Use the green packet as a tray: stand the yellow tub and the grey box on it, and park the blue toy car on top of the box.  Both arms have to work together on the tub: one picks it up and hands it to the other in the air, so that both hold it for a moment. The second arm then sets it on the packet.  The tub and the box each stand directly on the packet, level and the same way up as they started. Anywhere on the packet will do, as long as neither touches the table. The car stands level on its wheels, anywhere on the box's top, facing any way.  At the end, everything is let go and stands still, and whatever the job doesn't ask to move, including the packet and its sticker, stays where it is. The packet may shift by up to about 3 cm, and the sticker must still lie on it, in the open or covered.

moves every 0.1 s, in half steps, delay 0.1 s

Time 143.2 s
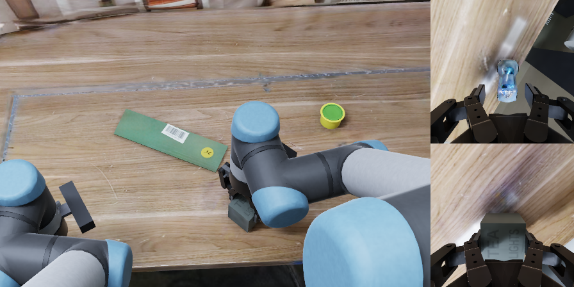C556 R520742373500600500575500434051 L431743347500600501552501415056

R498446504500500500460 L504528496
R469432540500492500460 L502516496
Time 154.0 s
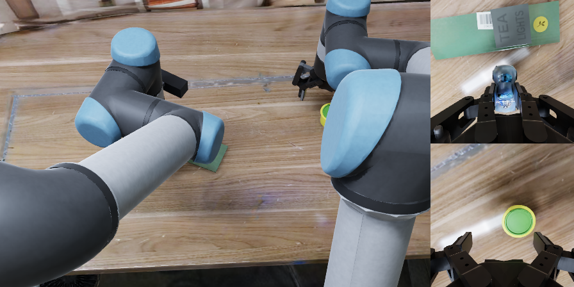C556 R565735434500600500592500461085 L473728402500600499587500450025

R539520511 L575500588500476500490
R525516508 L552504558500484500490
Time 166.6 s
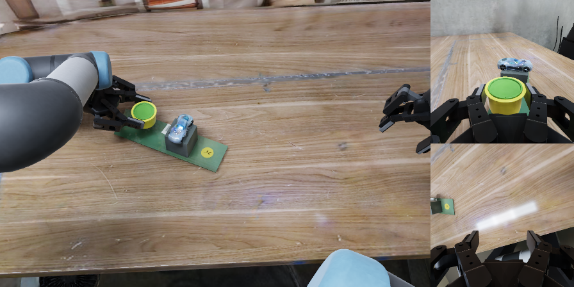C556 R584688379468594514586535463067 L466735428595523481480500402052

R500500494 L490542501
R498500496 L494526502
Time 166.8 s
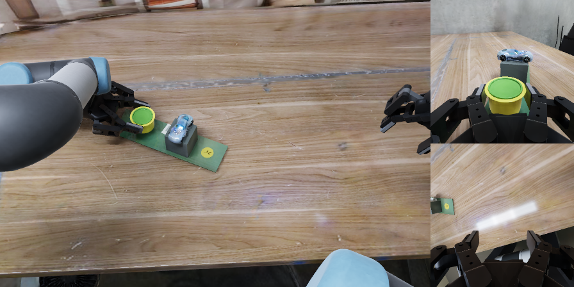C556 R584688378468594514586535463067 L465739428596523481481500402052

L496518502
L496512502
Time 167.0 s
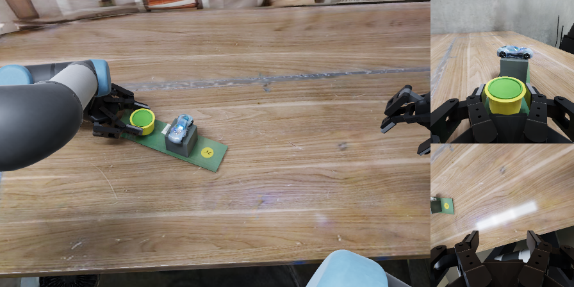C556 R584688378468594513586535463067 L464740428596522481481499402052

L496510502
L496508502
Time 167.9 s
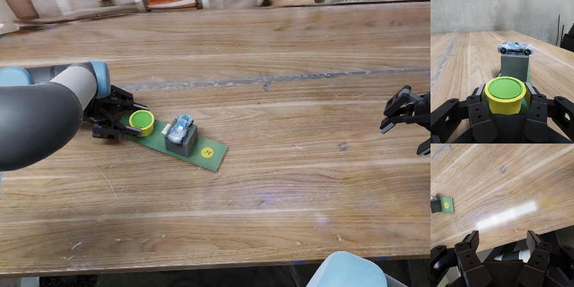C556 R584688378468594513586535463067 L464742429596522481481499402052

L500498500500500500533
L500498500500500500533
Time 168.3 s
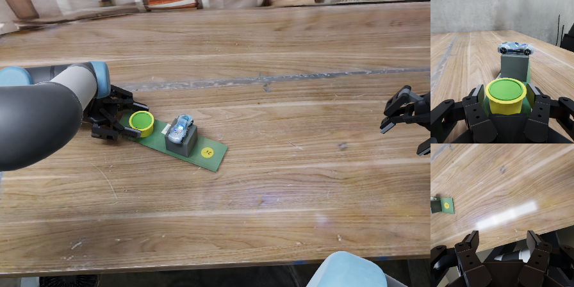C556 R584688378468594513586535463067 L464742429596522481481499402067

L457474509500500500510
L433440513
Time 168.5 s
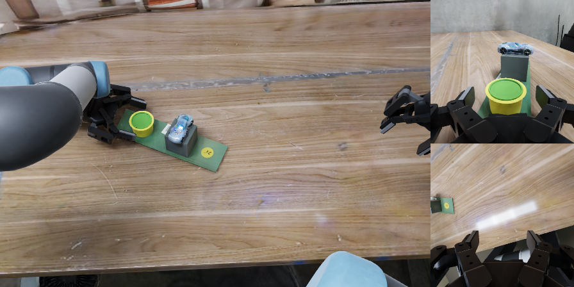C556 R584688378468594513586535463067 L463742429596522481481499402085

L417410516
L425388514
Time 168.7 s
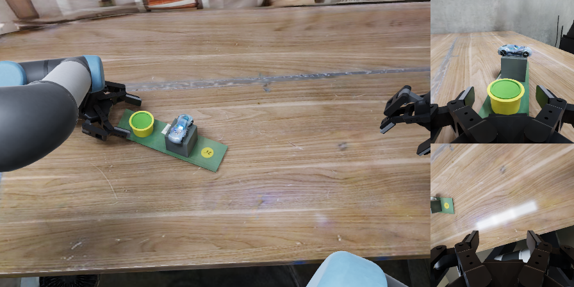C556 R584688378468594513586535463067 L460739429596522481481499402085

L437370511
L457380507
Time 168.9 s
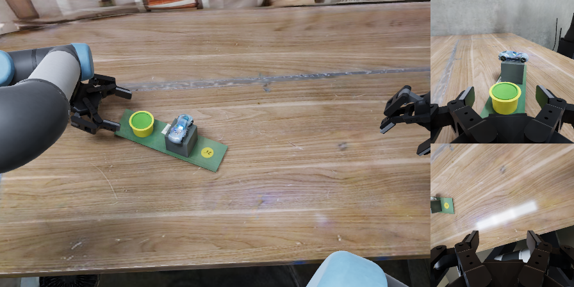C556 R584688378468594513586535463067 L456735430596522481481499402085

L474396504
L486426503
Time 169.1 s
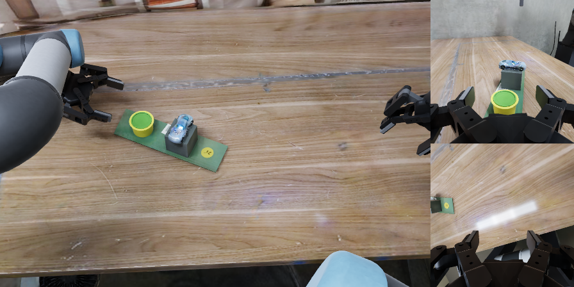C556 R584688378468594513586535463067 L452726431596522481481499402085

L492452501
L496472502
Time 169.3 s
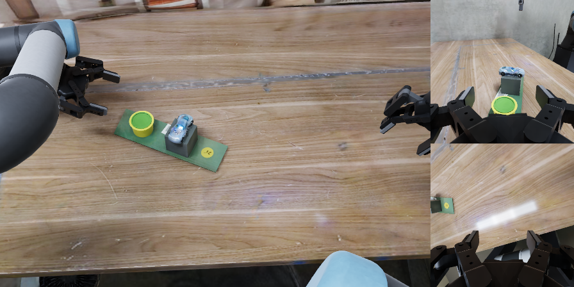C556 R584688378468594513586535463067 L451721431596522481481499402085

L498484500
L498490500
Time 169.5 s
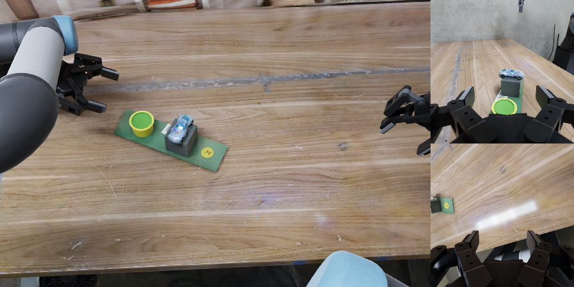C556 R584688378468594513586535463067 L451719431596522481481499402085

L500492500
L500496500
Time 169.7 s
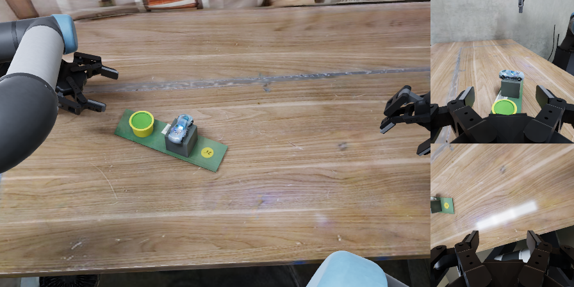C556 R584688378468594513586535463067 L450718431596522481481499402085

hold
hold
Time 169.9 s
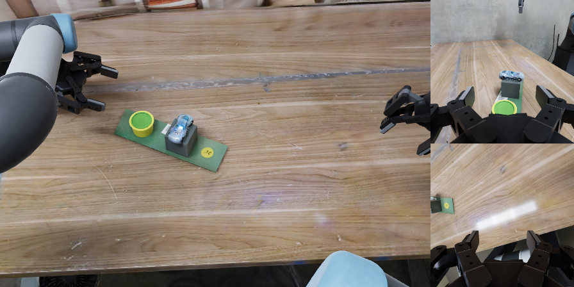C556 R584688378468594513586535463067 L450718431596522481481499402085

hold
hold
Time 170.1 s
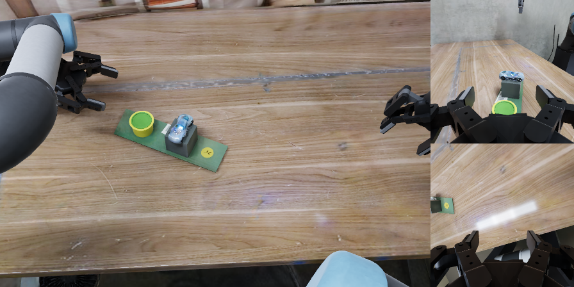C556 R584688378468594513586535463067 L450718431596522481481499402085

hold
hold
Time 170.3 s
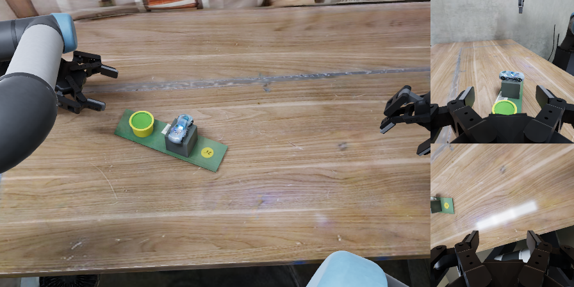C556 R584688378468594513586535463067 L450718431596522481481499402085

hold
hold
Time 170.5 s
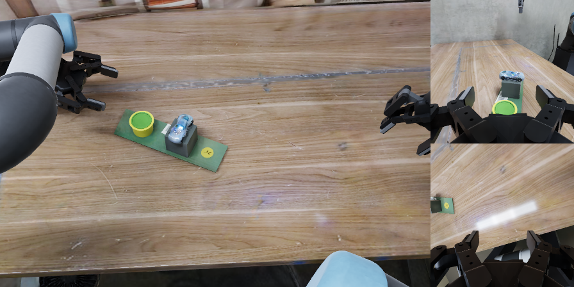C556 R584688378468594513586535463067 L450718431596522481481499402085

hold
hold
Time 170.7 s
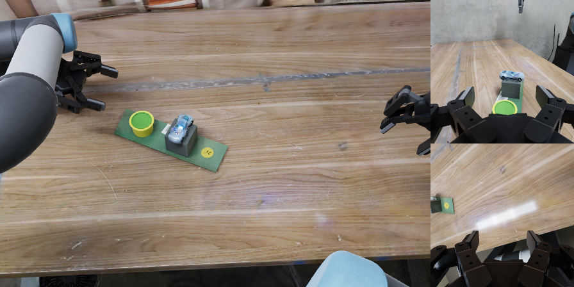C556 R584688378468594513586535463067 L450718431596522481481500402085

hold
hold
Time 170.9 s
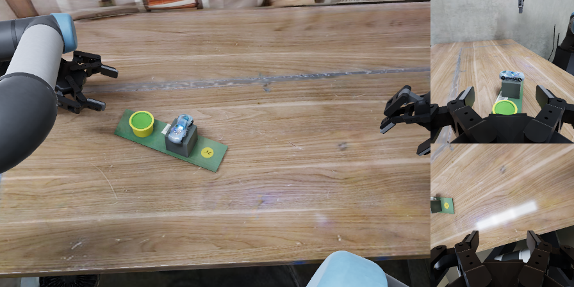C556 R584688378468594513586535463067 L450718431596522481481500402085

hold
hold
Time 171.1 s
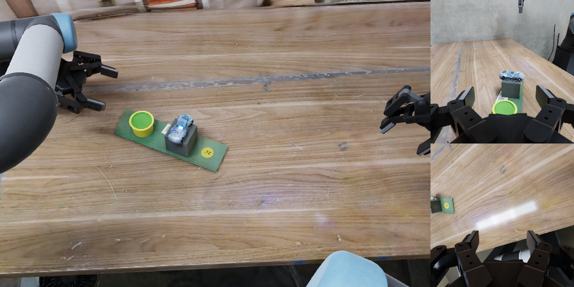C556 R584688378468594513586535463067 L450718431596522481481500402085

done
